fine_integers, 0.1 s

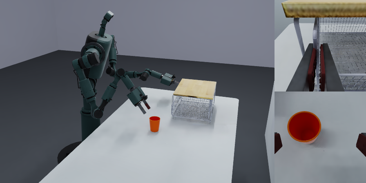R 504 -482 150, 57 -24 -78, -29 -95 9, 85. L 771 24 147, 91 -28 -29, -30 -96 0, 3. Base. Camera 493 -2087 855, -3 94 -34, 100 3 0
50393,-48165,15046,27873,-3666,9416,8513,77051,2353,14703,23617,-3583,17557,295,0,0,0

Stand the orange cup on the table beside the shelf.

50400,-48150,15045,27877,-3675,9421,8588,78320,1992,14705,23644,-3597,17537,0,-2,0,4
